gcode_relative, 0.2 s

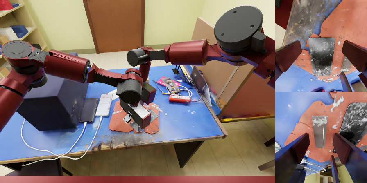R 543 10 47, -14 16 -98, -76 -65 0, 47. L 429 22 45, 0 1 -100, 77 64 0, 80. Base. Camera 94 -1 605, 70 1 -71, 0 -100 -2

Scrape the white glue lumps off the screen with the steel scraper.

T1 G91 G1 X-0.7 Y-6.5 Z10.1 A0.0 B0.0 C0.0 S46.2
T2 G91 G1 X-1.9 Y3.1 Z10.9 A0.0 B0.0 C-0.2 S80.4
